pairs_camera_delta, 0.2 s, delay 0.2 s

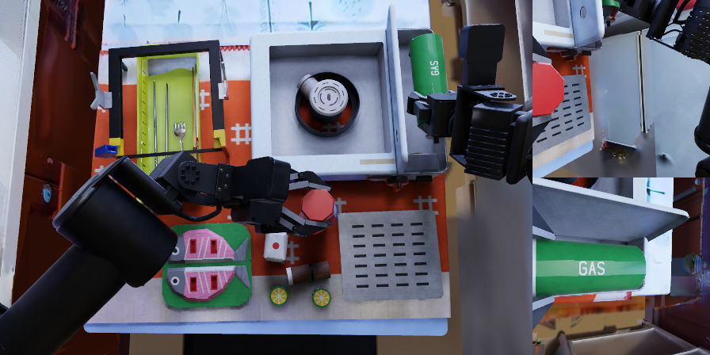R 274 -127 741, 0 -37 93, 100 -3 -1, 52. L 73 41 644, 86 18 48, -11 98 -17, 46. Camera 843, -2 -19 -98

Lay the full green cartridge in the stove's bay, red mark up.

R: position x=+0 y=+0 z=+0 rotation rx=+0.0 ry=+0.0 rz=+0.1 grip=-40 | L: position x=+8 y=+2 z=+5 rotation rx=+0.0 ry=+0.5 rz=-0.6 grip=-45
